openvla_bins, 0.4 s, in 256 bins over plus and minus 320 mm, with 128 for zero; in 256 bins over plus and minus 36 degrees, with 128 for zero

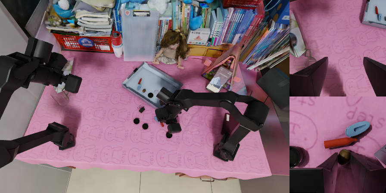R 111 128 867, -23 52 82, -22 -85 48, 15. L -311 -66 663, 17 2 99, 93 33 -17, 51. Camera 830, 2 -50 -87

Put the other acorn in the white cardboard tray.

128 123 120 128 128 128 21 128 128 128 128 128 128 151
